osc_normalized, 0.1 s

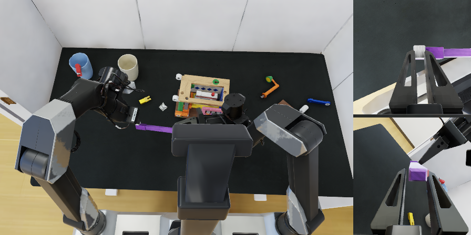R 254 44 204, -16 99 -2, 65 12 75, 27. L 286 187 183, 6 -37 -93, -24 -91 35, 14. Camera -30 40 968, 39 1 -92, 1 -100 -1

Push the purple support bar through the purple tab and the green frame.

[0.003, -0.012, 0.001, 0.000, 0.000, 0.000, 0.42, 0.000, 0.000, 0.000, 0.000, 0.000, 0.000, 1.00]
